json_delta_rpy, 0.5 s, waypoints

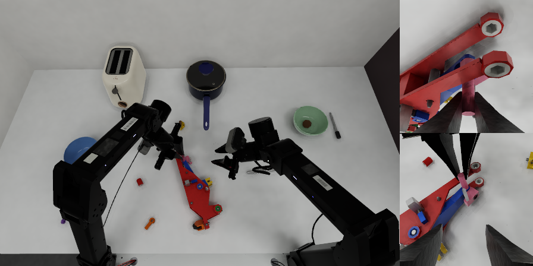R 312 -49 113, 10 80 -59, 93 -29 -24, 42. L 330 70 68, -20 -48 -86, 93 -37 -1, 10. Camera 56 -1 805, 44 1 -90, 0 -100 -1

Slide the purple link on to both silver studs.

{"right": {"position": {"x": -0.3, "y": -0.2, "z": -0.2}, "rotation": {"roll": 0.0, "pitch": 0.1, "yaw": 0.0}, "grip": 0.48}, "left": {"position": {"x": 0.7, "y": -0.6, "z": 0.1}, "rotation": {"roll": -0.3, "pitch": 0.0, "yaw": 0.0}, "grip": 0.26}}
